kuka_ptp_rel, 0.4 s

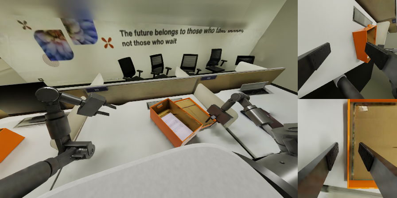R joints 125 -25 -106 -70 78 105 -102, 349 -673 56, -1 26 -97, 100 7 1, 43. L joints -132 -103 101 -110 -41 123 -51, 533 154 297, 14 -64 -75, 0 -76 65, 77. Torso joints 371. Base. Head -14 40. Camera 58 -17 756, 74 -19 -64, -26 -96 -2

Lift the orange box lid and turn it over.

R: PTP_REL {A1 -1.99, A2 -1.19, A3 -0.78, A4 1.10, A5 -1.07, A6 -3.34, A7 -0.67}
R: GRIP(34.8)
L: GRIP(76.8)
